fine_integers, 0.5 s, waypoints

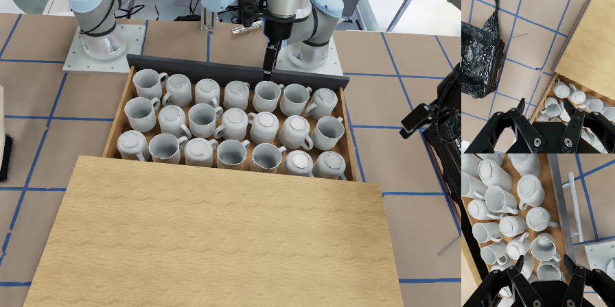R 245 180 163, 25 -2 -97, -92 31 -24, 87. L 514 473 275, 0 0 -100, 35 -94 0, 88. Camera 878 14 795, -49 7 -87, 2 100 7
24536,18017,16250,-17191,23854,-2413,8722,51386,47265,27463,30897,5587,7,8760

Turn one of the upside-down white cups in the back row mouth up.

41934,29495,14351,-13383,27402,-923,8737,51389,47272,27455,30899,5586,16,8760
